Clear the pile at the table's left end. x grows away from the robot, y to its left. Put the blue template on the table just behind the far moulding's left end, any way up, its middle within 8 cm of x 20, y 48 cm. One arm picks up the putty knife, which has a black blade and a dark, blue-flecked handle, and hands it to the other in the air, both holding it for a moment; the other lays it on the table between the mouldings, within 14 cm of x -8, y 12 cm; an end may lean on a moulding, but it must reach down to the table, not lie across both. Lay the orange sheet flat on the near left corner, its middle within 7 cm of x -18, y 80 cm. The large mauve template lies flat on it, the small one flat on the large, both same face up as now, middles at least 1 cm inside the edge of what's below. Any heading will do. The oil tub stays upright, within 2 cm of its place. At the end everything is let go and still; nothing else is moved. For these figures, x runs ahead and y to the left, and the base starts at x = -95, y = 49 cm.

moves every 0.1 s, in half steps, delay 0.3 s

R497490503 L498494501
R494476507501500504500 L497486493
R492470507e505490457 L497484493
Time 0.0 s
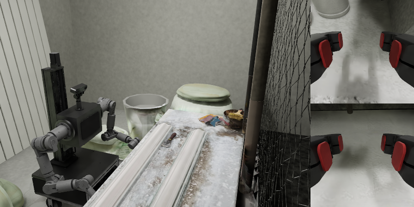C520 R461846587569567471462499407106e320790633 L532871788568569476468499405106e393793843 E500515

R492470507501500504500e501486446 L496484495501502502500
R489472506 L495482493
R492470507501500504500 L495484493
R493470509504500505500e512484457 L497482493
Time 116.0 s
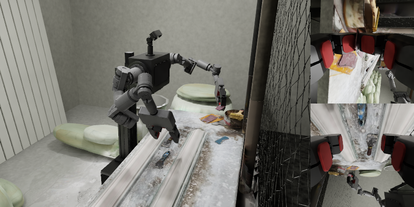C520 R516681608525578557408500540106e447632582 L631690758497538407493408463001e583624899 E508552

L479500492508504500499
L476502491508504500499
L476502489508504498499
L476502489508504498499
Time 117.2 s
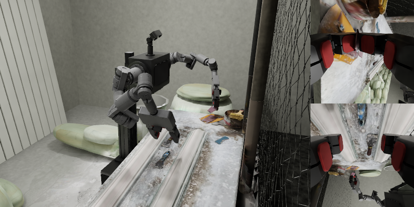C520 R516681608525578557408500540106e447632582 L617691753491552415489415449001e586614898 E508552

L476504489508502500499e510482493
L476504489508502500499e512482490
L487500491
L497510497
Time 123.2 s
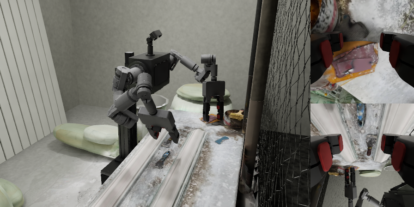C520 R515681608524578557408500540106e447632582 L608703727501598478408492461106e604629810 E508552

L505502494
L503504497
L502504499
L500500500
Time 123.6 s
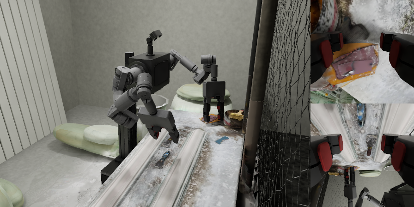C520 R515681608524578557408500540106e447632582 L609703726502598478408493461106e602631807 E508552

L500500500
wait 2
L501502497
L501504497
hold
L500502500
hold
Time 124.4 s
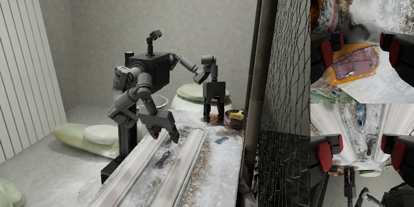C520 R515681608524578557408500540106e447632582 L609704725502598478408493461106e602631807 E508552

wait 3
L500502500
L500504500
L499502503499498503500
L495500506
L496500508503488501500e489512485
L496502508508482504500e485504471
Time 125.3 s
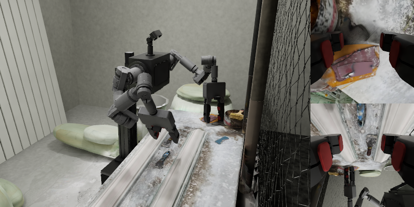C520 R515681608524579557408500540106e447632582 L609705725502598478408493461106e602632807 E508552

L495502504505488503500
L497500505505486503500
L498500507508482504500
L497500503505488503500
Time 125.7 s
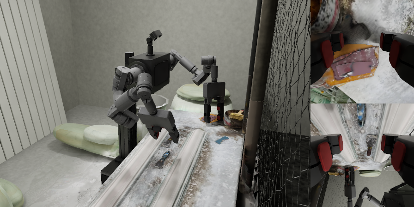C520 R515681608524579557408500540106e447632582 L609705727502598481412492452106e600633804 E508552

hold
hold
hold
hold
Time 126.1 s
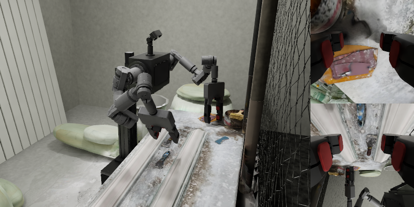C520 R515681608524579557408500540106e447632582 L609705727502599483416493447106e599632802 E508552

L495500506501496502500
L493500511501494502500
L493500513500492500500
L493500511500492500500
L502500508500494500500
L513498502500496500500
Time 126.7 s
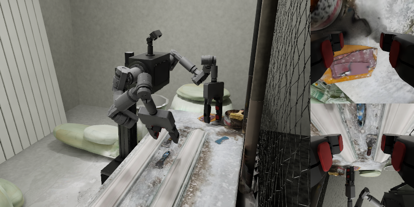C520 R515681608524579557408500540106e447632582 L608705728502599484418492444106e599633803 E508552

L516498505500496500500
L518500509500494500500
L518500511
L518500511500496500500
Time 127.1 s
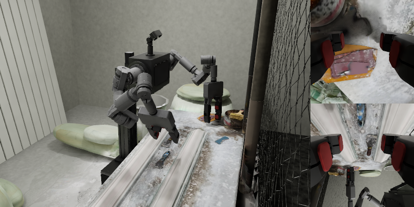C520 R515681608524579557408500540106e447632582 L609705730502599484420492440106e600633804 E508552

L505502511503496501500
L495502510503496503500
L488500510503488501500
L487500512503482501500
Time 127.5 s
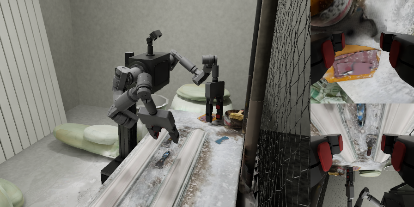C520 R515681608524579557408500540106e447632582 L612705731502599484422492438106e600633805 E508552

L487502512503484501500
L488500510501486502500
L488500510501486502500
L488502508501486502500
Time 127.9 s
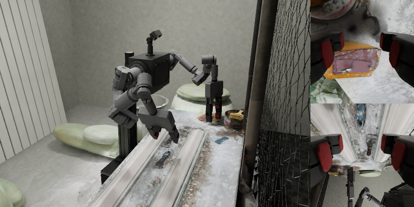C520 R515681608524579557408500540106e447632582 L610705734503599486429492430106e600634805 E508552

L490502507500490500500
L490500507500490500500
L492500507501490502500
L492500507503490501500e503494503
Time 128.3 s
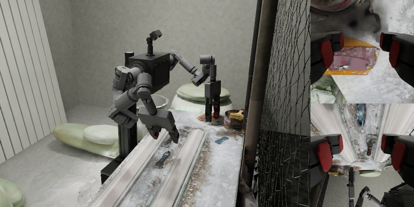C520 R515681608524579557408500540106e447632582 L608705735504599486436492424106e599636804 E508552

L492500507503490501500e506494505
L493500504500492500500
L493500504500492500500
L494502506501492502500
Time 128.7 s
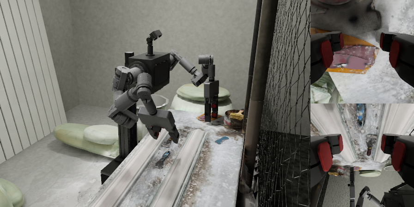C520 R515681608524578557408500540106e447632582 L606705737504599487441492420106e599636805 E508552

L494500506501492502500
L493500504500492500500
L492500507500492500500
L492500507501492502500
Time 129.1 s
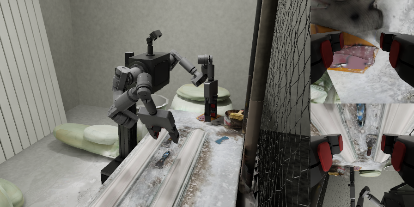C520 R515681608524579557408500540106e447632582 L605705738504599487445492417106e599637805 E508552

L491502505501492502500e506492505
L495502504501494502500e506492506
hold
hold
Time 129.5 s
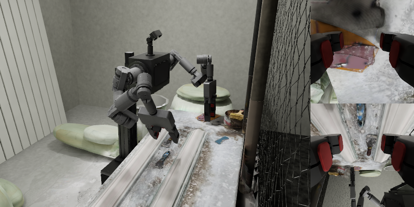C520 R515681608524579557408500540106e447632582 L604705739505599488449492414106e599637805 E508552

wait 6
L498490501
L499482498
L506488494500508500500
L512494490500516500500
